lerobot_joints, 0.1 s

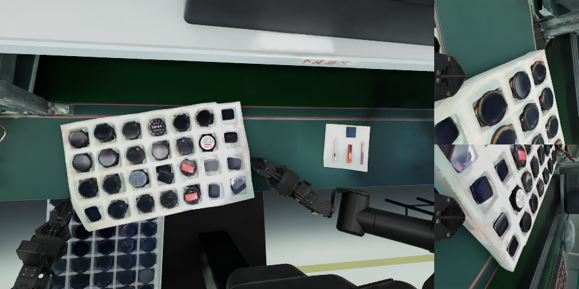R joints -22 -65 91 -115 -32 -12 -21, 266 -61 30, 54 70 -46, 80 -60 2, 0. L joints 57 15 43 -102 18 -1 -46, 146 509 31, 76 -15 -64, -22 -98 -2, 0. Camera 303 212 895, 2 -17 -99, -1 -99 17
{"right_j1.pos": -21.7, "right_j2.pos": -64.6, "right_j3.pos": 90.6, "right_j4.pos": -115.3, "right_j5.pos": -31.6, "right_j6.pos": -12.4, "right_j7.pos": -20.7, "right_grip.pos": 0, "left_j1.pos": 57.1, "left_j2.pos": 15.4, "left_j3.pos": 43.2, "left_j4.pos": -102.1, "left_j5.pos": 18.2, "left_j6.pos": -1.4, "left_j7.pos": -46.0, "left_grip.pos": 0}

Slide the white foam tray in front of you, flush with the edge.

{"right_j1.pos": -20.6, "right_j2.pos": -68.4, "right_j3.pos": 90.8, "right_j4.pos": -113.5, "right_j5.pos": -31.8, "right_j6.pos": -19.6, "right_j7.pos": -17.7, "right_grip.pos": 0, "left_j1.pos": 60.6, "left_j2.pos": 16.7, "left_j3.pos": 37.5, "left_j4.pos": -109.1, "left_j5.pos": 19.4, "left_j6.pos": -0.5, "left_j7.pos": -40.5, "left_grip.pos": 0}
